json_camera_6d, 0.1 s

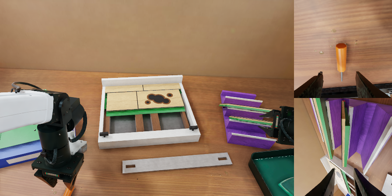R 366 75 618, -26 0 97, -14 99 -3, 30. L -220 225 519, -7 88 48, 98 14 -11, 46. Camera 590, 3 -72 -69
{"right": {"position": [0.366, 0.075, 0.618], "rotation": [0.956, 0.140, 0.257, -0.136, 0.990, -0.034], "gripper": 0.030}, "left": {"position": [-0.220, 0.225, 0.519], "rotation": [0.167, -0.460, 0.872, 0.983, 0.143, -0.112], "gripper": 0.046}}

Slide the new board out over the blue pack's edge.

{"right": {"position": [0.363, 0.074, 0.618], "rotation": [0.956, 0.140, 0.258, -0.136, 0.990, -0.033], "gripper": 0.032}, "left": {"position": [-0.221, 0.222, 0.520], "rotation": [0.157, -0.465, 0.871, 0.985, 0.139, -0.103], "gripper": 0.046}}
